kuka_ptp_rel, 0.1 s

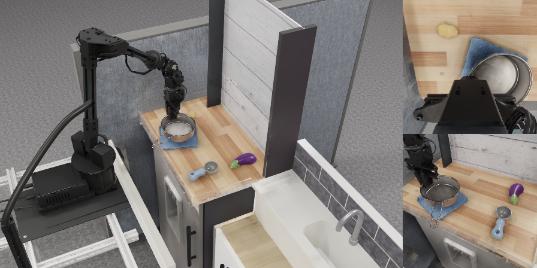R joints 28 10 30 0 51 26, 253 134 53, 0 0 -100, 3 -100 0, 5. Camera -105 -869 858, 32 70 -64, 91 -41 0

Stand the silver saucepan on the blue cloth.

PTP_REL {A1 -0.06, A2 0.84, A3 -0.26, A4 0.01, A5 -0.47, A6 -0.05}
GRIP(0.0)
